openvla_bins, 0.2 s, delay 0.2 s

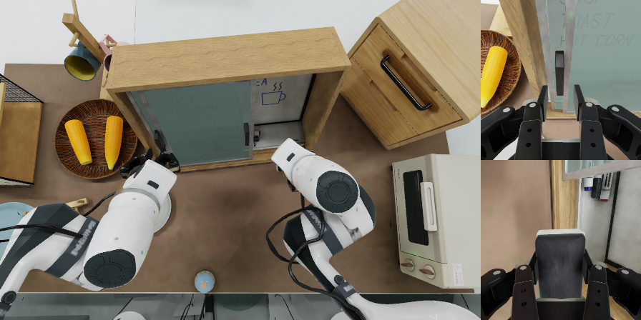R 140 5 765, -5 -12 99, -9 -99 -13, 49. L -215 -19 662, -8 -51 85, 99 -10 4, 33. Camera 891, 2 -15 -99

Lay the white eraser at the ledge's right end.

126 107 134 117 129 128 26 126 121 141 128 128 128 94
